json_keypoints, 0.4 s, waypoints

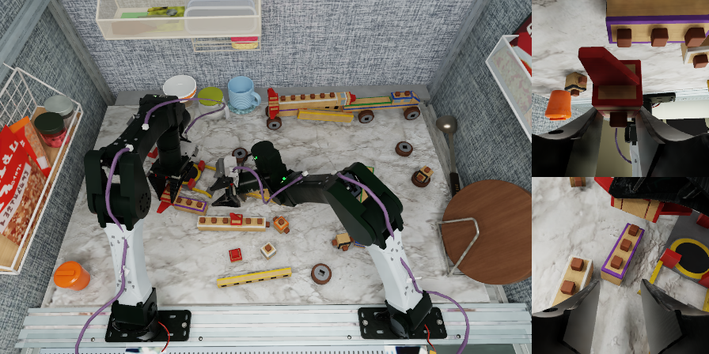R 322 161 76, -13 97 -20, 98 15 14, 43. L 310 282 100, -33 10 -94, -27 -96 -1, 32. Camera -117 3 859, 54 1 -84, -1 -100 -2
{"right": {"points": [337.0, 44.3, 99.7, 291.0, 156.1, 71.6, 352.9, 165.8, 80.3]}, "left": {"points": [350.1, 269.9, 213.0, 303.4, 256.8, 100.2, 317.2, 306.4, 100.5]}}

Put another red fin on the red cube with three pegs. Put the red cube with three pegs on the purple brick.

{"right": {"points": [336.9, 44.2, 99.7, 290.9, 156.0, 71.7, 352.7, 165.8, 80.3]}, "left": {"points": [356.8, 265.6, 187.5, 313.5, 267.0, 75.1, 318.7, 286.3, 75.1]}}
